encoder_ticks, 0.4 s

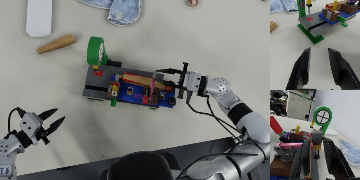R joints -42 -75 55 9 68 -43 43, 304 -112 167, 40 91 3, 87 -39 30, 18. L joints -2 88 -12 3 -69 -13 -55, 265 202 110, 47 -80 -36, -86 -52 2, 28. Camera 81 8 926, 25 -5 -97, -21 -98 0
1567,1197,2676,2146,2818,1554,2534,18,2025,3050,1911,2078,1260,1896,1423,28

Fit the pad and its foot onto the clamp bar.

1594,1183,2683,2105,2787,1532,2492,0,2025,3050,1911,2078,1260,1896,1423,29
